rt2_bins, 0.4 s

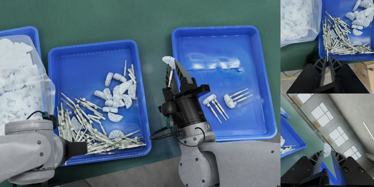R 458 -79 139, 98 20 9, 6 -64 76, 19. L 273 190 72, 18 2 -98, 6 -100 -1, 7. Camera 105 15 887, 36 -2 -93, -5 -100 0

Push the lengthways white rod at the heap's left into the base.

0 128 128 128 128 128 128 255 134 128 112 128 128 128 233
